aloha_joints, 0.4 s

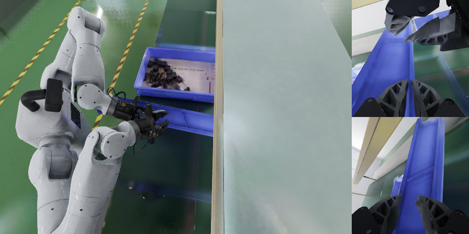R joints -141 9 172 -136 177 -9 -54, 420 -133 426, 80 38 -46, -16 -61 -78, 27. L joints -45 -72 9 -127 -154 5 71, 367 -105 379, 79 -32 -52, -49 -85 -22, 5. Camera 355 -491 1038, 14 49 -86, 96 -28 0
[-0.784, -1.260, 0.150, -2.217, -2.691, 0.079, 1.235, 0.06, -2.454, 0.158, 2.998, -2.381, 3.090, -0.164, -0.948, 0.34]

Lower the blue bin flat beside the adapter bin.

[-0.822, -1.308, 0.186, -2.207, -2.710, 0.059, 1.220, 0.00, -2.477, 0.195, 3.013, -2.366, 3.096, -0.190, -0.949, 0.33]
